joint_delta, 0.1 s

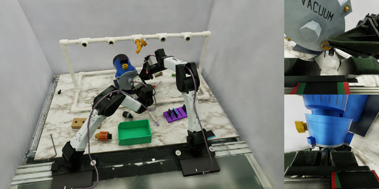R joints 10 130 108 -33 -60 25, 461 -65 165, 13 91 -40, 19 -42 -89, 0. L joints -55 142 89 52 -69 -28, 460 -74 106, 97 25 1, 21 -86 46, 40. Camera -425 22 886, 71 -9 -70, -12 -99 0

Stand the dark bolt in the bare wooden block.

R500488506546506503500 L493517551468490699501
